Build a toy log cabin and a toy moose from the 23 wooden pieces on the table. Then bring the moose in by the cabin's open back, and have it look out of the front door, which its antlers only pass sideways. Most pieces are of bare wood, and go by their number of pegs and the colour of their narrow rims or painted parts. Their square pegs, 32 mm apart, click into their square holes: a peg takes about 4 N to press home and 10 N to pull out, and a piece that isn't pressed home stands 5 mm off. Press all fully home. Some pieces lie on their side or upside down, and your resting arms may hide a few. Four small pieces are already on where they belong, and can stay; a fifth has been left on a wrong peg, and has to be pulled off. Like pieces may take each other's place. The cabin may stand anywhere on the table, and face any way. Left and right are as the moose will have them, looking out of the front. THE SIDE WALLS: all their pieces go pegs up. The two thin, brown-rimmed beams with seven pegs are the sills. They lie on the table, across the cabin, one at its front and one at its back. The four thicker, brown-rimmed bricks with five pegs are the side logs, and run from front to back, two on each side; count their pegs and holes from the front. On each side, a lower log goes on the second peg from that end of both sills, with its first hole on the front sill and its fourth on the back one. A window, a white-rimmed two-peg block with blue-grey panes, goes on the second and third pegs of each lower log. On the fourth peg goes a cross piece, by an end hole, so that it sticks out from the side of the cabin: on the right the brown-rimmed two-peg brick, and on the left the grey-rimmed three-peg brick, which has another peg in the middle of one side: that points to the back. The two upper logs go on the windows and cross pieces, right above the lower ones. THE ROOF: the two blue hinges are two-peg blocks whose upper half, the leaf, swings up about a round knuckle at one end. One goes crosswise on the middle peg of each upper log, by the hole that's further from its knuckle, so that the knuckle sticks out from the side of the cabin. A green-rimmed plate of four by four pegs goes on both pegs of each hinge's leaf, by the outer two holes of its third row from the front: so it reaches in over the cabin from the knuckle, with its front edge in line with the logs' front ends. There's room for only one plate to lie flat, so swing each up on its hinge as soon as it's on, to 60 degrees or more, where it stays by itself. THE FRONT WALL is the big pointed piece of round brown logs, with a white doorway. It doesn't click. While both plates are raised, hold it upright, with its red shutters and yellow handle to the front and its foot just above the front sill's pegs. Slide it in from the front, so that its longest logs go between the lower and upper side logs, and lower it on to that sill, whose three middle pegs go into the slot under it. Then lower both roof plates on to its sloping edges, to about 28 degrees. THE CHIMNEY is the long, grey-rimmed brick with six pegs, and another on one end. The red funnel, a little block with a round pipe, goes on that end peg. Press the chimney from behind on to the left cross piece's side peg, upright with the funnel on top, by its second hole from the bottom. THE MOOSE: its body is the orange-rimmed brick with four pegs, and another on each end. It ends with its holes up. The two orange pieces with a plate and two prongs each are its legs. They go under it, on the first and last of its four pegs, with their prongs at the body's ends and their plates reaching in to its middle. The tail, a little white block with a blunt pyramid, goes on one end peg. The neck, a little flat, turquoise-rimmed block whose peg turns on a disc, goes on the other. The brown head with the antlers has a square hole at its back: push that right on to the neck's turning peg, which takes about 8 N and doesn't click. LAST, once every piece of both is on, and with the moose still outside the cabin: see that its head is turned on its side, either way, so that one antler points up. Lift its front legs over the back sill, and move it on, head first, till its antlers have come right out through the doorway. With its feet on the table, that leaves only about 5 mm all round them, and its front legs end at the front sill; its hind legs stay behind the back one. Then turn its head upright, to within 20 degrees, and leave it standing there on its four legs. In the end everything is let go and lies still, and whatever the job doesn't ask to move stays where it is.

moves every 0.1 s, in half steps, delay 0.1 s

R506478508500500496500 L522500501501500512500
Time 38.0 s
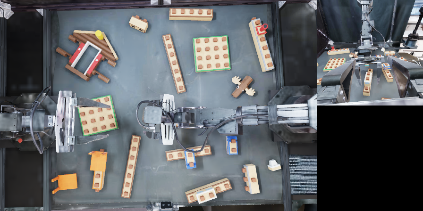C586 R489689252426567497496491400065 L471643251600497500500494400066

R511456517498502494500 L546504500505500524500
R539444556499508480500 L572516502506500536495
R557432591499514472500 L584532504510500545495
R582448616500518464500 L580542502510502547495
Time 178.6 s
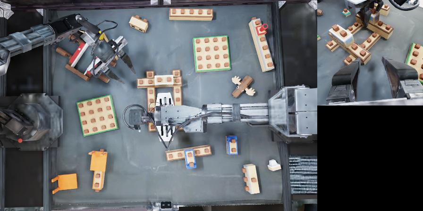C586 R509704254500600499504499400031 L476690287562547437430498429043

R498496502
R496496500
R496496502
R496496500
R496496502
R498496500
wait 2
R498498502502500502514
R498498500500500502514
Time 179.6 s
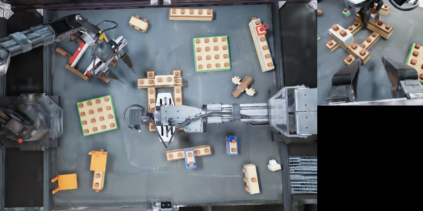C586 R509704254500600499503499400031 L476690287562547437430498429043

R498498500500500502513
hold
hold
hold
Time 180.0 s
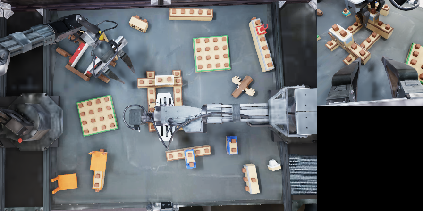C586 R508704254500600499503499400044 L476690287562547437430498429043

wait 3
R502476500
R502452500
R500414500
R496386502
R516396457500516502505
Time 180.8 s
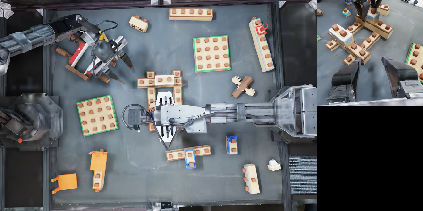C586 R509693254500600499504499400044 L476690287562547437430498429043

R540420414502534500505
R560452379502542500508
R579478364500542496506
R593496373500546496508
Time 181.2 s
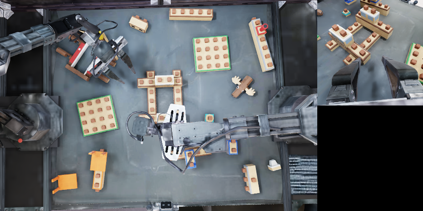C586 R517681237499600499477499403053 L476690287562547437430498429043

R596502383500550496506
R606506391502552496509
R611510397502552496506
R619516406502554496505
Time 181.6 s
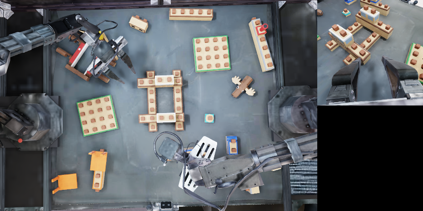C586 R535680217500600499445499417063 L476690287562547437430498429043

R624518414502554496500
R632524427502556496500
R637528435504558496500
R643538449504560496500
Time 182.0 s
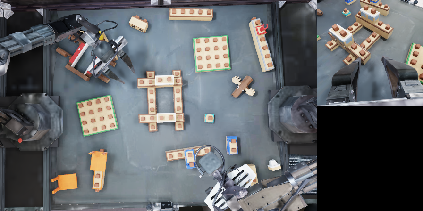C586 R557682202500600498417499444064 L476690287562547437430498429043

R644544459504560496500
R627552476504552498500
R611556490504546498500
R576562502506530496500
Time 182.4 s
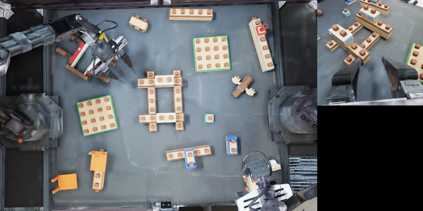C586 R579687195500600497402499479064 L476690287562547437430498429043

R548564506506516496500
R524560509508506496500
R513556511508500496500
R509544510508498496500
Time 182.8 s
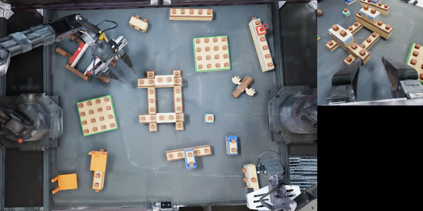C586 R584694194499600495401498486064 L476690287562547437430498429043

R509534512508498494500
R509528512510498495500
R509526512510498495500
R509524512510500495500
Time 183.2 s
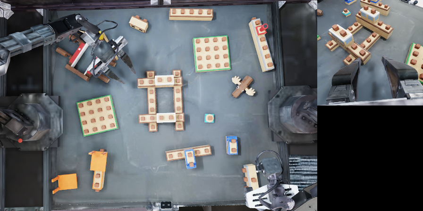C586 R584695194499600495401498486064 L476690287562547437430498429043

R509524512510498495500
R508516508506498496500
R506510506
R504506504
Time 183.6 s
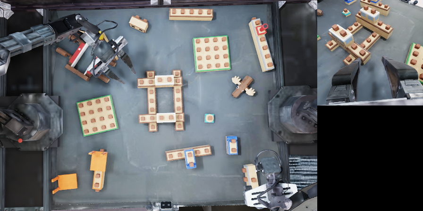C586 R585698195500600499401500486064 L476690287562547437430498429043

hold
hold
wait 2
R502514502
R504526502502500498500
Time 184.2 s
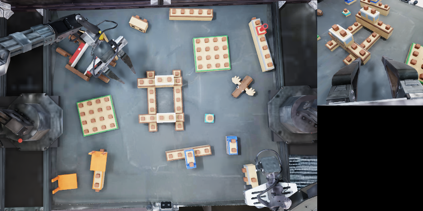C586 R585699196501600499401501485064 L476690287562547437430498429043

R506532504
R504520502
R502516500
R500516502
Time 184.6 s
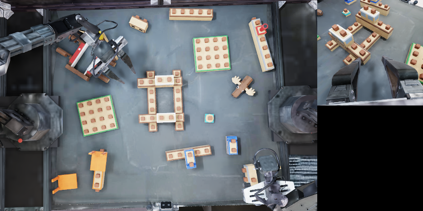C586 R586703196502600500401502485064 L476690287562547437430498429043

R500518500
R500518502
R500518502
R498512500
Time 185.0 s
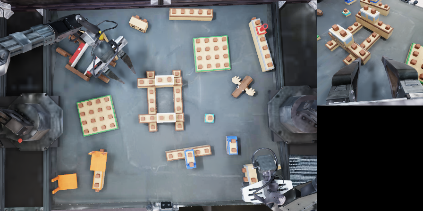C586 R586706196502600500401502485064 L476690287562547437430498429043

R496506496498500502500
R496500496
hold
hold
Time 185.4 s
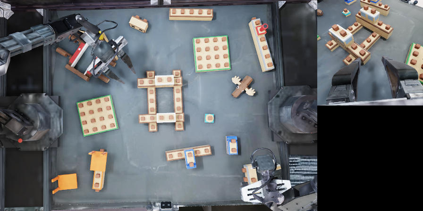C586 R585707196501600499401501485064 L476690287562547437430498429043

hold
R498498500500500500460
R500498500500500500460
R498498500500500500460
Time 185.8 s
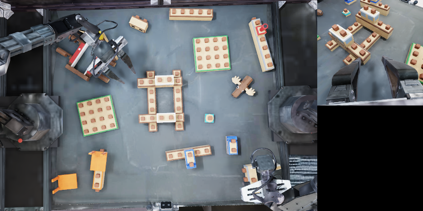C586 R585707196501600499401501485032 L476690287562547437430498429043

R500498500500500500468
R500498500500500500470
R500498500500502500470
R498498498500500500470
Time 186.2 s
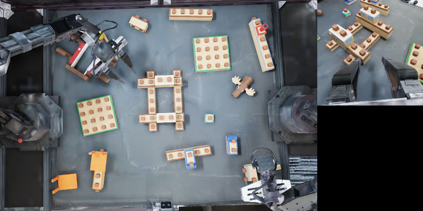C586 R585707196501600500401501485031 L476690287562547437430498429043

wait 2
R498476498
R498454498
R473422487498496502490
R449402477496490502490
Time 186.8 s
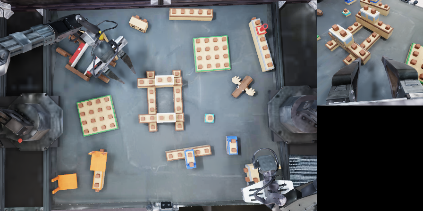C586 R585701196502600501401502484031 L476690287562547437430498429043

R409408471498484502490
R377420468498480502490
R357446475498476502490
R349462482498476502490
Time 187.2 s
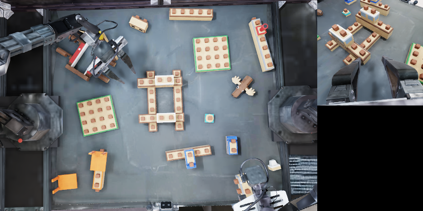C586 R568687190501600500405501469031 L476690287562547437430498429043

R344476494498476502490
R344484502500476500490
R343492514500478502490
R345498522498478502490
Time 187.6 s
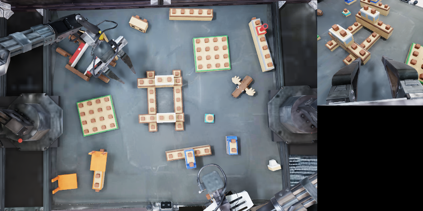C586 R542685190502600501412502453031 L476690287562547437430498429043

R346504534498478502490
R348508542498478504490
R353520551498480504490
R359528557498480504490
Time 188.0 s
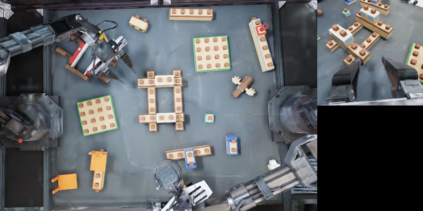C586 R517689196502600501420502440031 L476690287562547437430498429043

R385538550498484504490
R410542546498490506490
R443540527498494506490
R461536514498496506490
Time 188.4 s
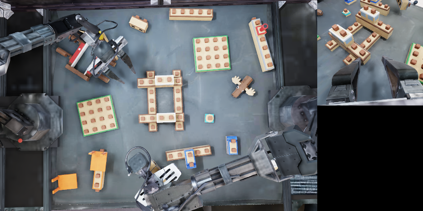C586 R502699205503600501425503434031 L476690287562547437430498429043

R476526507498498506490
R482518503498500506490
R486502503498500506490
R490498505
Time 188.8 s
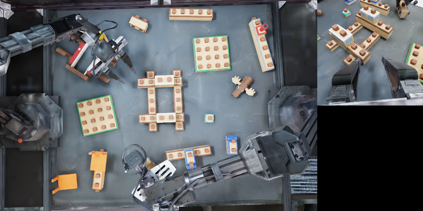C586 R500705204502600501426502433031 L476690287562547437430498429043

R492492506
R492492506
R492492506
R492490506
R492490506
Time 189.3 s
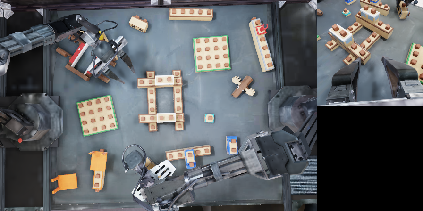C586 R500705204502600501426502433031 L476690287562547437430498429043

R494490506
R496492504
R498492502
R498492500
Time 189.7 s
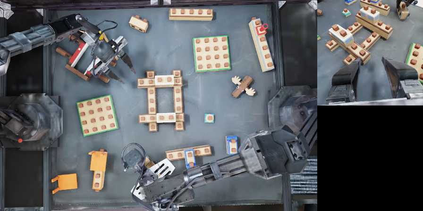C586 R499705205501600501426501433031 L476690287562547437430498429043

R498492500
R498490498
R500494500
R500492498
R498494500
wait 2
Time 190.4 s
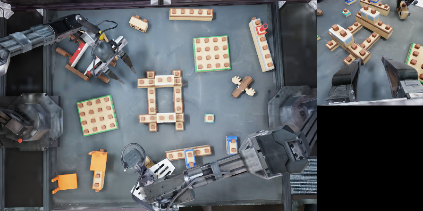C586 R499705205501600501426501433031 L476690287562547437430498429043

hold
R500504500
R500510498498500504490
R500510502
R500510502
R502512502
R500510502
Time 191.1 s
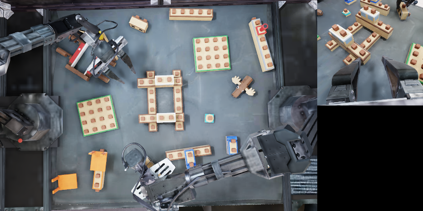C586 R499706205499600500426499433031 L476690287562547437430498429043

R502508500
R502508500
R502508502
R502508502
R502506500
R502506502
R502506500
R502506500
R502504500
R502504502
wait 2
